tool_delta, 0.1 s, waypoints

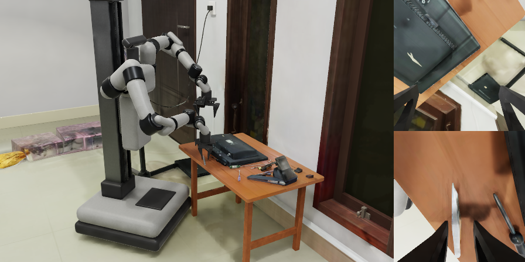R 42 798 1799, 1 100 0, 100 -1 4, 26. L 53 643 2028, 1 100 3, -95 0 31, 89. Camera 816, 0 34 94, 100 0 0

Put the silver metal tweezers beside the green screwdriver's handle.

R502497505501500499476 L500501501500500500500
